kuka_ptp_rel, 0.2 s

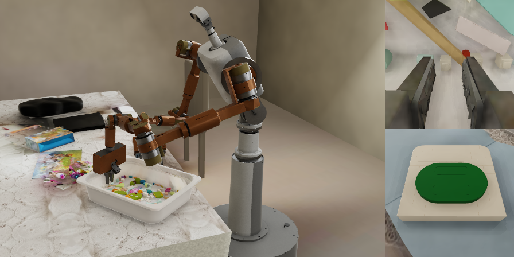R joints 135 -86 -100 -91 59 77 -62, 494 -10 27, -2 82 -57, 100 2 0, 84. L joints -12 67 -1 -84 -72 73 146, 703 135 37, 8 -8 -99, 72 69 0, 16. Base. Camera 726 1807 871, -22 -91 -34, -97 23 0

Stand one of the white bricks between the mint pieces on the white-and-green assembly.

R: PTP_REL {A1 0.01, A2 -0.07, A3 -0.08, A4 0.28, A5 -0.02, A6 -0.22, A7 -0.23}
L: PTP_REL {A1 0.15, A2 0.10, A3 0.09, A4 0.22, A5 0.10, A6 -0.20, A7 0.09}
L: GRIP(14.6)
